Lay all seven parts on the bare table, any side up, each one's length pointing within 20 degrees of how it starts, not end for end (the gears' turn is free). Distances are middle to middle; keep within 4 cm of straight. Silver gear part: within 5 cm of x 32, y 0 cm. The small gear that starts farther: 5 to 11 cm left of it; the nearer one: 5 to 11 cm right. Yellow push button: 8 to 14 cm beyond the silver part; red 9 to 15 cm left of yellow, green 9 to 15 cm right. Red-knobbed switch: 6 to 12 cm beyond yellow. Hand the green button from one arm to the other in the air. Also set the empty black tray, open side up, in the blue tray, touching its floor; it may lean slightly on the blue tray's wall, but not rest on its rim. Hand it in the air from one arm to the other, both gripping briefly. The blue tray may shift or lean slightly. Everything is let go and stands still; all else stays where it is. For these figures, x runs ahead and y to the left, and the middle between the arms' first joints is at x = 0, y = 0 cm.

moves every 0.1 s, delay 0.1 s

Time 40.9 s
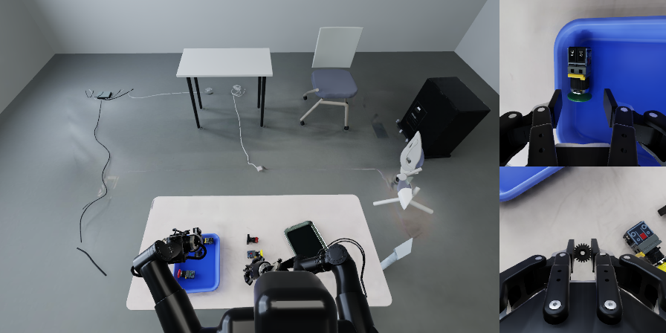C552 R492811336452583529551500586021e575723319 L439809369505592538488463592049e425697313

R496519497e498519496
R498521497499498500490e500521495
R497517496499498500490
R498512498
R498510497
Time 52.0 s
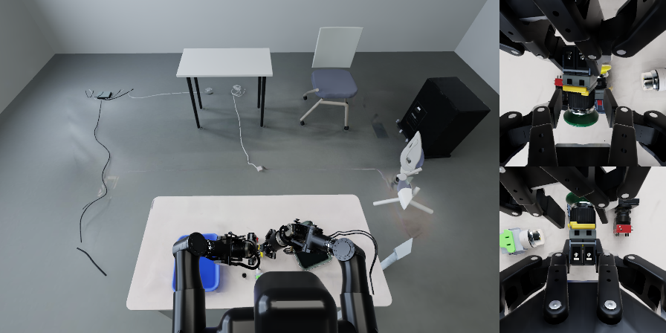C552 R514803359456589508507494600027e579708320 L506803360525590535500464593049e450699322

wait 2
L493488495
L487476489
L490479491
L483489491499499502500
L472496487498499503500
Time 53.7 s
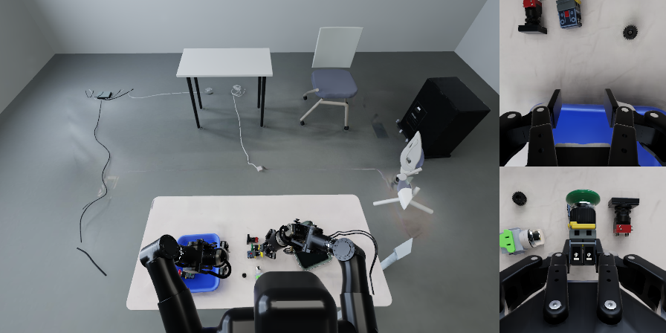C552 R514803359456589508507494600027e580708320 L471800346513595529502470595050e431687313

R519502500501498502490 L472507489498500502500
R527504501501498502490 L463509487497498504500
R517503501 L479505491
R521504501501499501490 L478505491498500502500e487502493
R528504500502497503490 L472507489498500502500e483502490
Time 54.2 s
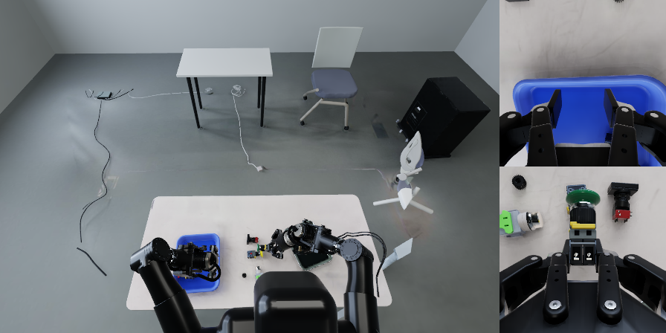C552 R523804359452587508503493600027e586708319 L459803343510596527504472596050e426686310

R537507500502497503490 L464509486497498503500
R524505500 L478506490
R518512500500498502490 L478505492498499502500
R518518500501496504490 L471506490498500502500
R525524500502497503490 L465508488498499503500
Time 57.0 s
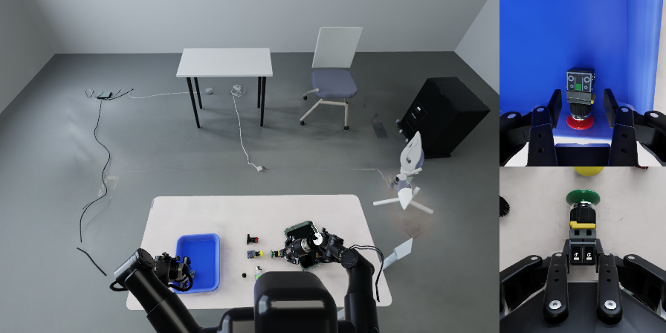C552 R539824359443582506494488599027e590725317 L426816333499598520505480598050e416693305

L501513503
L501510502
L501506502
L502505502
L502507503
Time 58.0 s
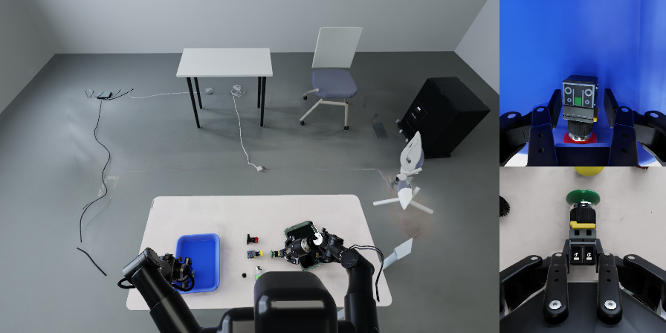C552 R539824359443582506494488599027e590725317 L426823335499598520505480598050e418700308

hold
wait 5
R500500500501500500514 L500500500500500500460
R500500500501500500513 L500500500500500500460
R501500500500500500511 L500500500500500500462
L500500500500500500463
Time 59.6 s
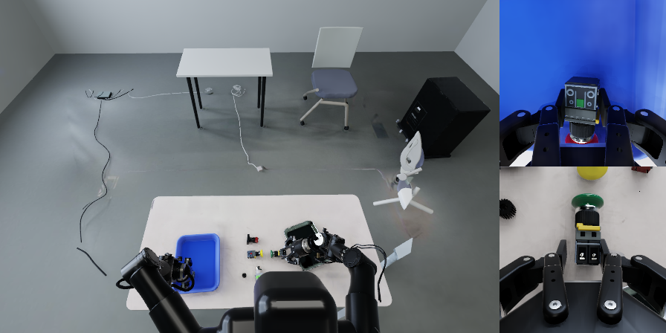C552 R541818358442582506494488599039e594720316 L427817333500598520505480598038e418696307

R532482496509498496500 L524474507
R535487492509497495500 L531479510
R535492492510498496500 L533487512
R534496492510498496500 L534494514
R535500489508498496500 L535498514e513506512
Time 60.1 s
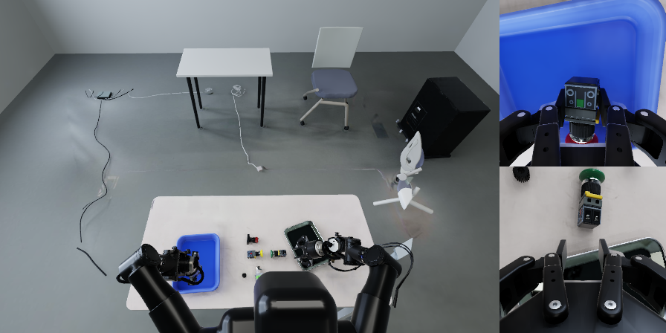C552 R557813355448584519488471595039e605708312 L441808338500598520504480598038e421689308

R523499493505499497500 L523499510e508505507
R524500494506499497500 L523500509
R529501493509498496500 L527500512
R536502490509498496500 L535500516
R524501493505499497500 L523500510
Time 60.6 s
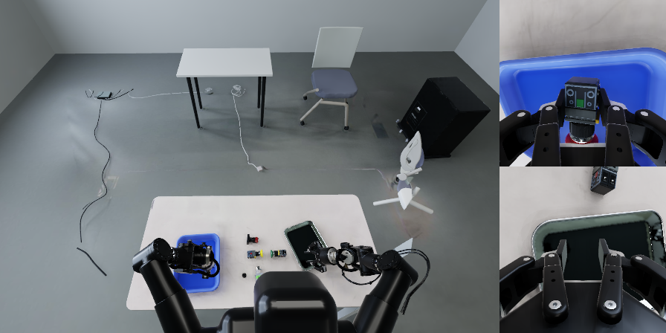C552 R571813351452583529481459589039e613704306 L455808345500598521504479598038e429691313

R524502493505500497500 L523500509
R529501492508498497500 L527500512
R537503489508499496500 L535500515
R525502492505500497500 L522500510
R522502493505500497500 L522504510e524503508
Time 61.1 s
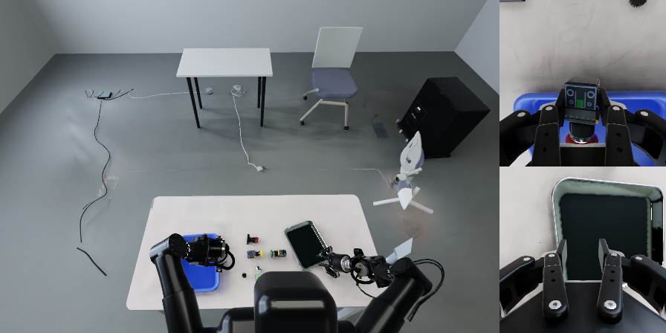C552 R584814347456582537477450583039e619703300 L468808351500598521505479598038e439694318

R523501493507498497500 L526508513e531507510
R528503491506499496500 L532508517
R519502494503500497500 L520506511
R514502496503500498500 L510513506
R512501497503499499500 L504519505
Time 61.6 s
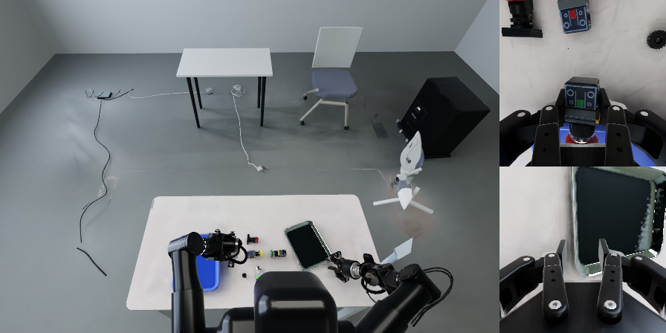C552 R593814345457579544473443577039e623704296 L479812357500598521504479598038e449699322

R514502496502500498500 L504521504
R511501498502500498500 L502517504
R508501498 L501513503
R505501499 L499510502
R503501500 L499509501
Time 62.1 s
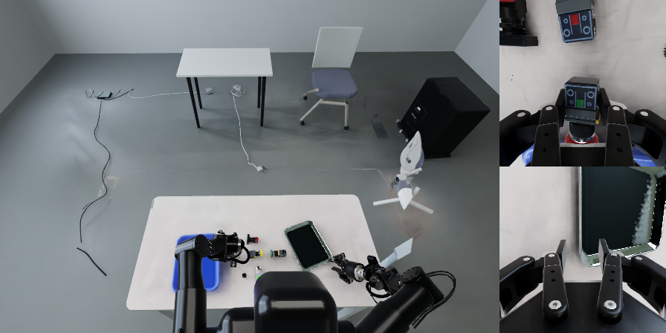C552 R597814344459579546472441576039e624704294 L481820359500598521504479598038e452706323

L498508501
Re503502496 L499508501
Re503502496 L498508501
L498508501
L498505501
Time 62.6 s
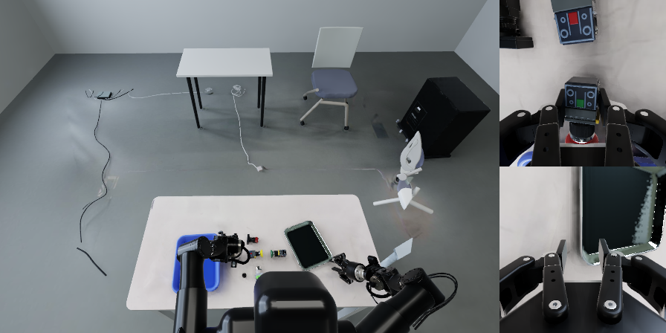C552 R597815344459579546472441576039e625704294 L481823359500598521504479598038e453709323

L499502500
hold
hold
hold
hold
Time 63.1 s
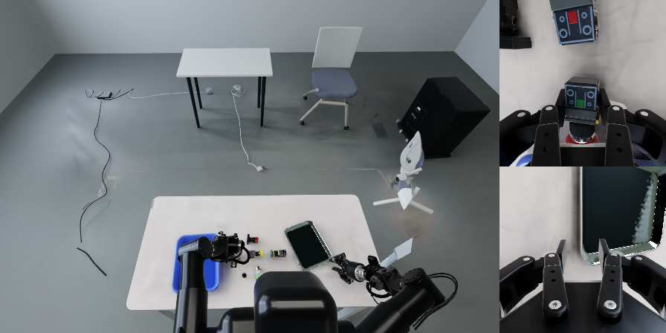C552 R597815344459579546472441576039e624705294 L481824359500598521504479598038e454710323

hold
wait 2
R496508504501500500477
R493514508501500500477
R490515508500500501485
R491512507
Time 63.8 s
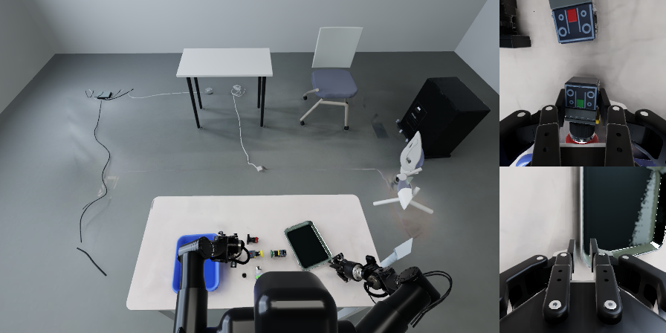C552 R596819347459579547472441575017e623708296 L481824359500598521505480598038e454710323

R493507503
R494506503
R496506504
R495506504
R495506503
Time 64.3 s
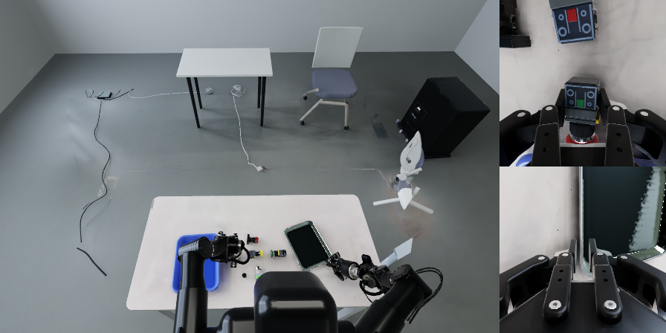C552 R594822348459579546472441576016e621712299 L481824359500598521505480598038e454710323

R494506504
R494506504
R495503502
R497501500
R498500500
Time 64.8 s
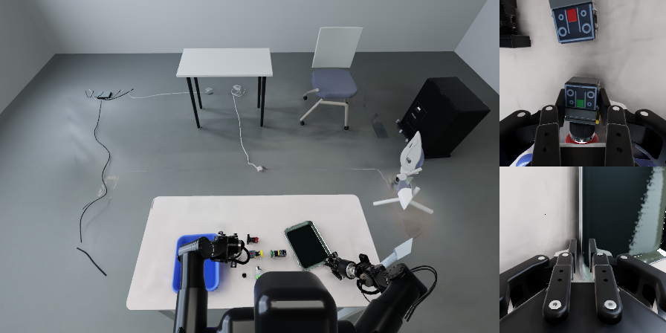C552 R593824350459579546472441575016e620714300 L481824359500598521505480598038e454710323

R498500500
R498500501
R498500501
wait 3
R499500500500500500483 L500500500500500500514
R500500500500500500483 L500500500500500500511
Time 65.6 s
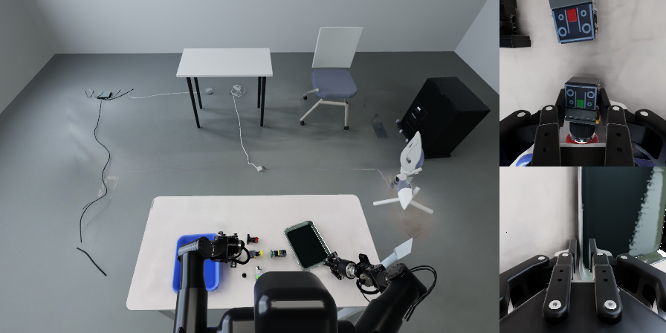C552 R592824350459579546472441576007e620714300 L481824359500598521505480598038e454710323

R500500500500500500493 L500500500500500500510
hold
hold
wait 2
R500485501 L500491500
R500470502500502500496 L500482500
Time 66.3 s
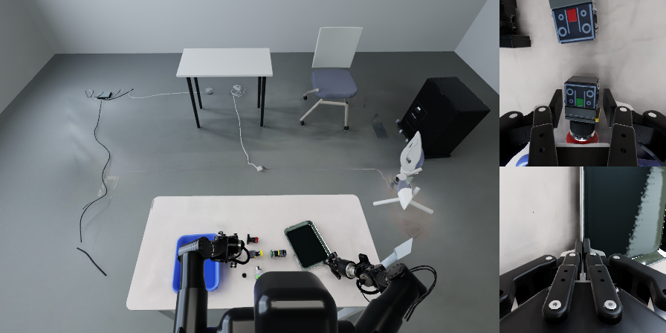C552 R592823350459579546472441576004e620711299 L480823359499598520505480598047e453709323

R498462505501504500496 L501480502
R495461508501505501496 L501483501501500498500
R493460508501504501496 L501484500502500498500
R496474506502503500496 L501489501
R485484507502503501496 L502490501503500498500
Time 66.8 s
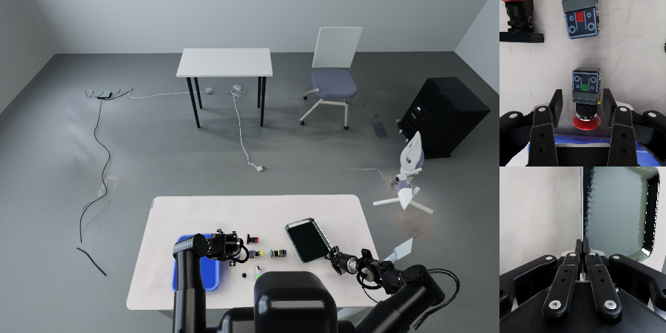C552 R589806352461578549477441577004e623700295 L480815359501598522505478597047e450702322

R473487507500504501496 L502487501505500497500
R463484508501503502496 L502485500506500496500
R474488506 L502490500504500497500
R474495505501502501496 L503490499503500497500
R469498507501504500496 L506487500505500497500
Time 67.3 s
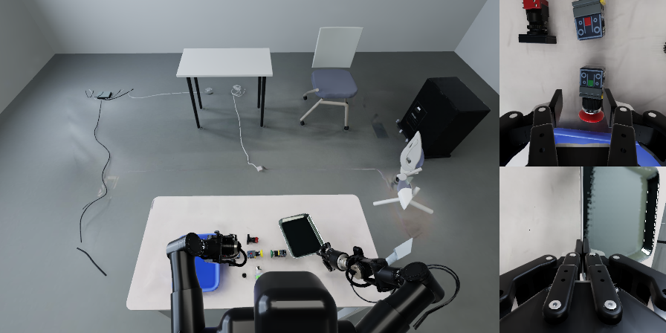C552 R578802354465578552483440579004e621698297 L481810359505595530504470595047e446698321

R459497506501502501496 L506486500506500497500
R472498504e493507509 L505490500504501497500e501490498
R472499504500501501496e493509509 L505491500504500497500e503489499
R469501505500504501496 L506489500505501498500
R460500505501503502496 L509488498505501497500
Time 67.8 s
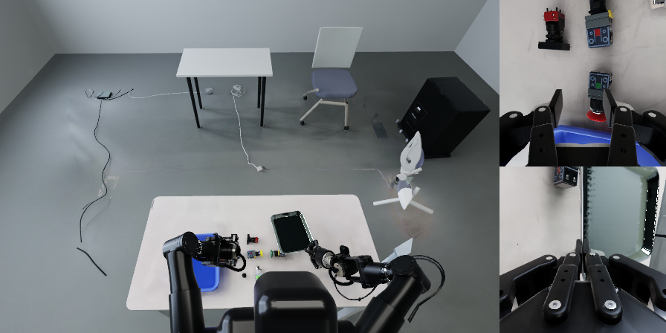C552 R562802357467578554488440579004e615701303 L483805359509592538503461592047e445695320

R472500503 L507491500504500497500
R472500503500501501496 L508492499504500497500
R468500506500504500496 L510491499505500497500
R460498507501503501496 L512491498505500497500e504496500
R472499504 L508494498504500497500e506495500
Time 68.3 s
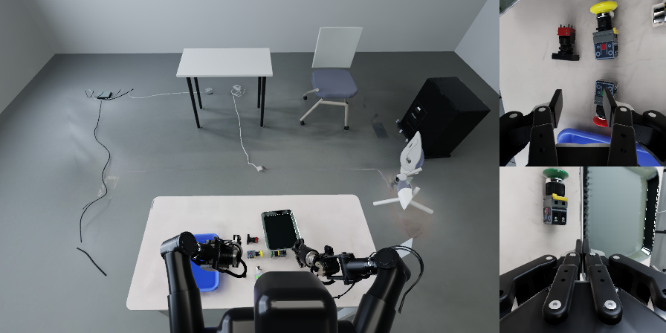C552 R546802359469577556494440580004e606706311 L488800359514588546501453588047e444693320

R473500504501502501496 L509494498504501498500
R469500507501504501496 L511493498505501497500
R459499507501503502496e466506516 L514492498506501496500
R474499504e473498512 L509496497503500498500
R476498505502500500496 L512495497504500497500
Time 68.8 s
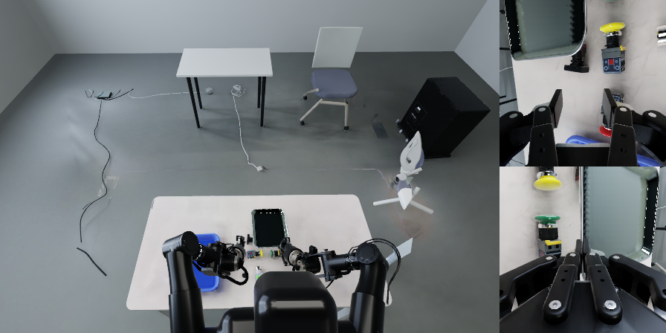C552 R532802361471577557499440580004e595710317 L492798358518583553500446584047e446693320

R473499507501502500496 L518492498507501495500
R478498505 L514496496504501496500
R484499503501501501496e479495505 L514499498
R487500504e477493505 L518499503501500499500
R488496504 L516504507
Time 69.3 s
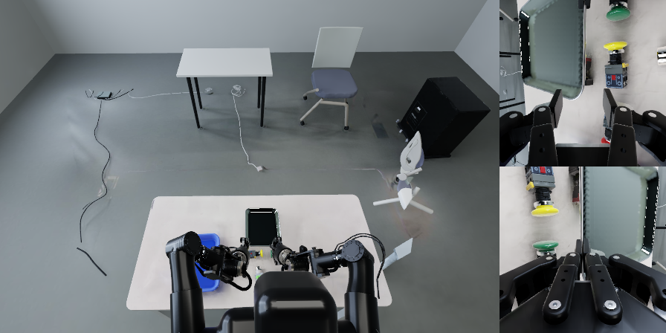C552 R523803363472577558502440580004e586710319 L499795359522578558498441580047e448696321

R495497503 L509509508
R500498502 L505510507
R500499502e492493501 L502506505
R500499502e490491501 L502505504
R499497503 L502505504
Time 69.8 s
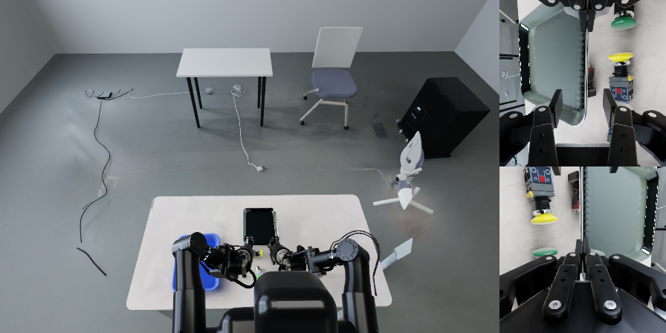C552 R522803363472576558501440580004e582708320 L502799362522578559498440580047e451700322

R500498502 L502506504
L502506504e497510501
L502506504e497511501
L501505503
Re493495501 L501502502
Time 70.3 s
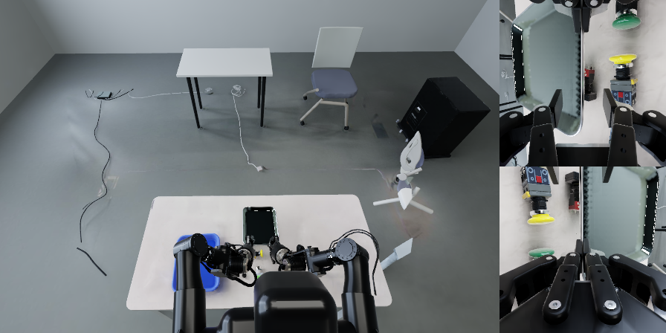C552 R522802363472576559501439579004e581707320 L502802364522578559498440580047e451703322

Re493495501
hold
hold
hold
L501499500500500500460
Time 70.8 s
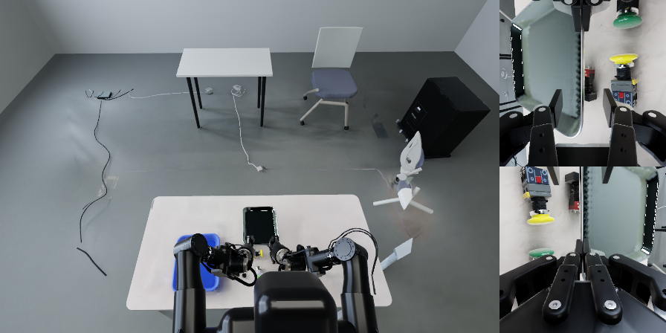C552 R522802363472576559501439579004e580706320 L503802364522578559498440580047e451703322

L501499500500500500460
L500500500500500500465
L500500500500500500484
hold
hold
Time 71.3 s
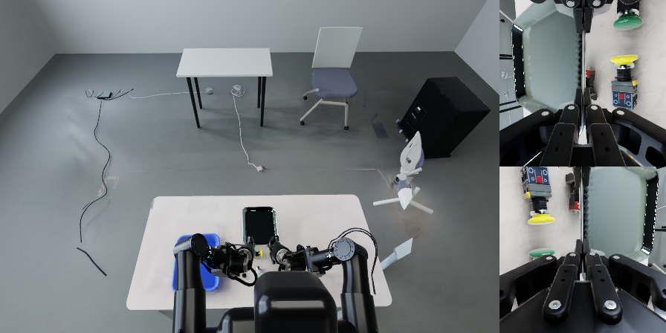C552 R521802363472576559501439579004e579706320 L503802364522578559498440580005e451703322

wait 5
R500500500500501500522
R500500500500501500522
R500501499500500500517
R501501498
R501501498
R501501499
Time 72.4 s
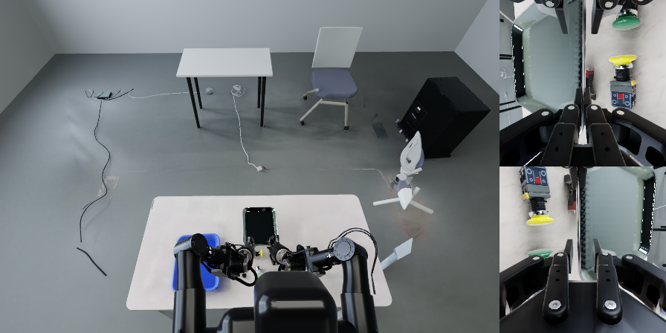C552 R521802363472576559502439579025e580705320 L503802364522578558498441580005e451703322

hold
R508490492
R515479485
R512481488
R519486494501499501500
R529489495501498502500e524481491
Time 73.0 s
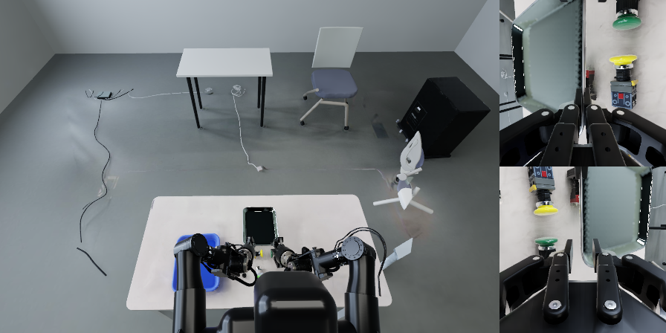C552 R527796358471575559501438579025e586700318 L503802364522578558498440580005e451703322

R537489495500499502500e529480487
R524492498
R524494500500499501500 L491500496
R530495499500498502500 L482500491
R531496500500500501500 L482501491e481502497
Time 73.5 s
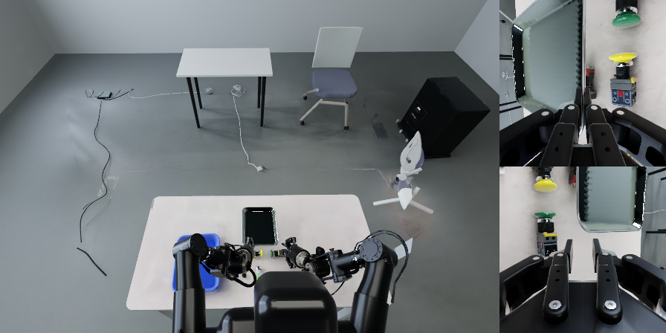C552 R542792357467574558500438579025e597694313 L500802362522578559498440580005e448703322

R522497501500500501500 L478502488e477502496
R516497500e518499489 L472501484
R516498500500499501500e518500489 L466503481
R510499500 L479501489
R505500500 L479502489
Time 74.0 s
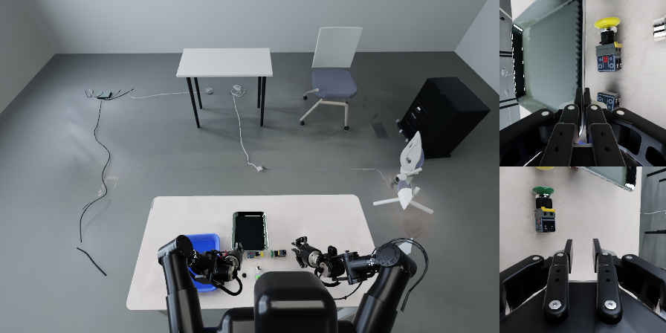C552 R550791357465574558500438579025e606692309 L487803356522578559498440580005e437702319

L474500485e471504489
L465503481e464505484
L476502487
L477502487500498500496
L473501485
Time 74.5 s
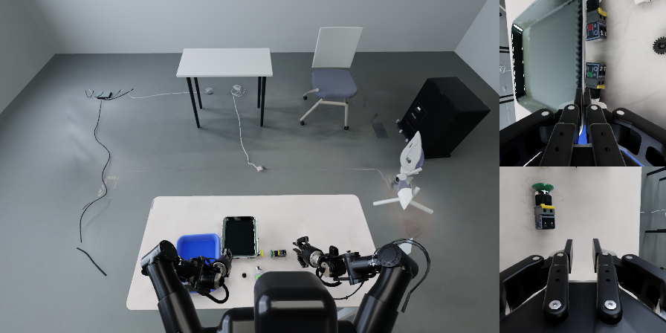C552 R550791357465574558500438579025e606692308 L476802350522577560498439579005e425703313

L465503480499497500496e465505476
L476501487e469507478
L476502487499497500496
L473501485
L465503481500498500496e472500470
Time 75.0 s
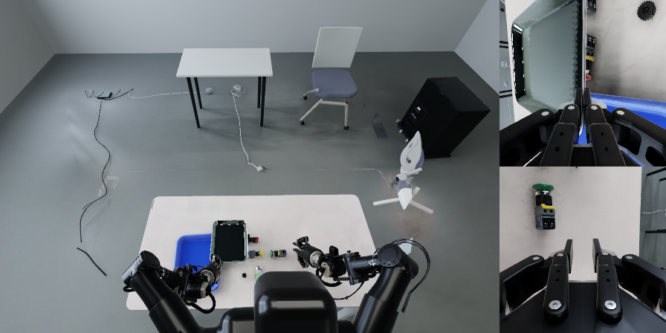C552 R550791357465574558500438579025e606692308 L462803342521577560497439579005e413703304

L476502487e475504472
L475502486499497500496
L473500485
L465503481500497500496
L475502488e484500472
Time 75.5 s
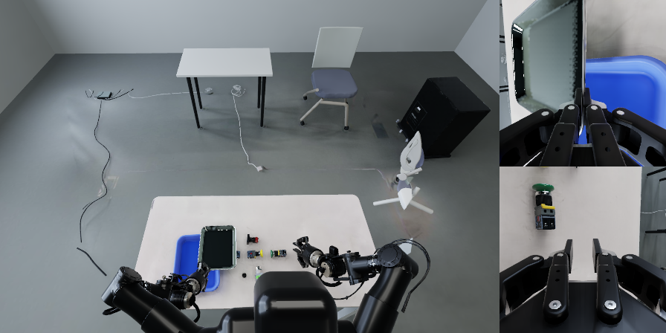C552 R550791357465574558500438579025e606692308 L448804334520576561495438578005e404702292

L475502488e484499469
L471501486
L467503483500497501496
L476502488
L482501491
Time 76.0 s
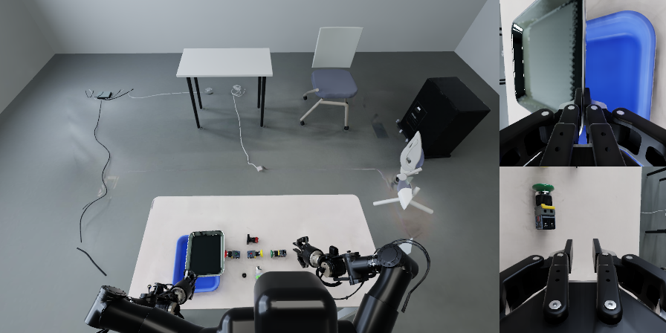C552 R550791357465574558500438579025e606692308 L436805328519576562494438578005e399700280

Re504503499 L484500492e495498481
Re504504499 L484501492e495498481
L486501494
L490501495500498500496
L492500496
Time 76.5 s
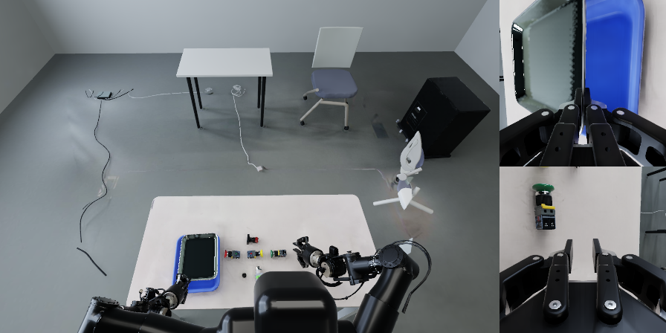C552 R550791357465574558500438579025e607693308 L429805325518576563493438578005e397699274

L493500496
L492500496
L492501496
L493501497
L497500499e498501493
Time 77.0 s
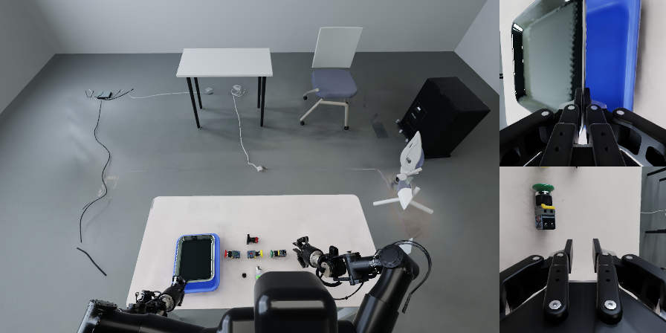C552 R550791357465574558500438579025e607693308 L426805323518576563493438578005e397698272

Le499501494
hold
hold
hold
hold
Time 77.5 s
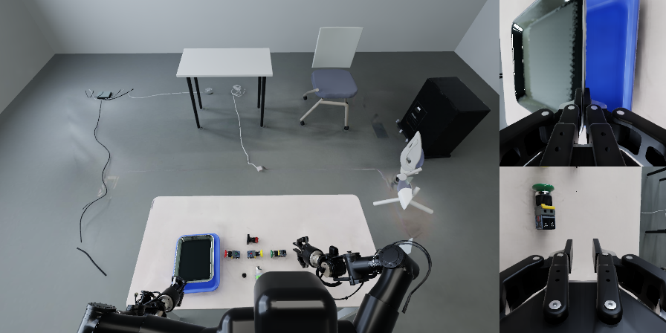C552 R550791357465574558500438579025e607693308 L426805322518576562493438578005e396698271

hold
hold
hold
L500512500
L500523500
L501519499
